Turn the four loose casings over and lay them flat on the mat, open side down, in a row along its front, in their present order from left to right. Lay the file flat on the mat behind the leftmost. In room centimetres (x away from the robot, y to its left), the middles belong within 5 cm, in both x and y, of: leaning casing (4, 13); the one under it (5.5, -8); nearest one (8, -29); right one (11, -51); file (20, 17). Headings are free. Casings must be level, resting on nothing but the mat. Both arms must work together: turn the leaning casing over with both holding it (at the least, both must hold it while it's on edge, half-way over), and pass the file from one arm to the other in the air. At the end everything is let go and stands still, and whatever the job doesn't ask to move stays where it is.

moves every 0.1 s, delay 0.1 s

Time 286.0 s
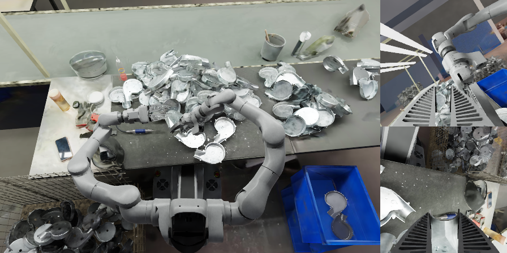C562 R485800397443582496423445468058e594722353 L484758410599493514516551416029e389737326

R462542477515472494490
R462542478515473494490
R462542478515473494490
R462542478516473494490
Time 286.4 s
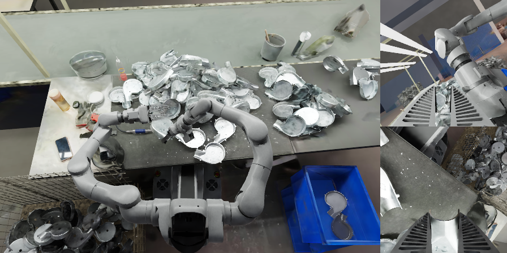C562 R471817391453588496438464430058e578729358 L484758410599493514516551416029e389737326

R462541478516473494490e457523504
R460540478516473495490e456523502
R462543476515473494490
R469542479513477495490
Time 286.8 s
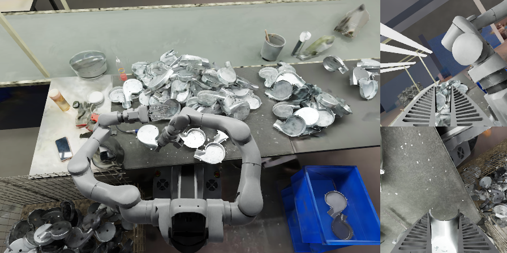C562 R459831386461592501464486408058e564735360 L484758410599493514516551416029e389737326

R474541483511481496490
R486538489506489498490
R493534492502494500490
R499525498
